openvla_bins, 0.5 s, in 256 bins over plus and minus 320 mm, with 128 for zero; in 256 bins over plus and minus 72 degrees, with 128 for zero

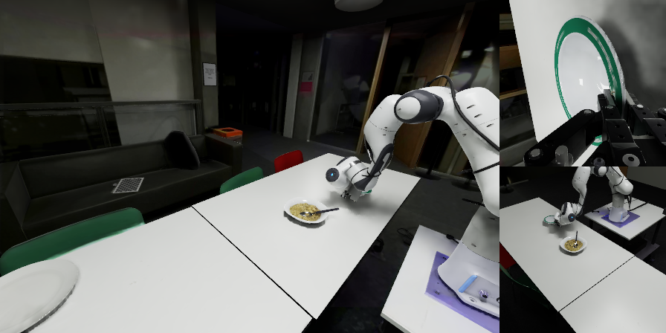R 612 145 1195, 64 31 71, -46 89 3, 12. Camera 609, 3 -93 -38

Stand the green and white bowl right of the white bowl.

128 128 128 128 128 128 1
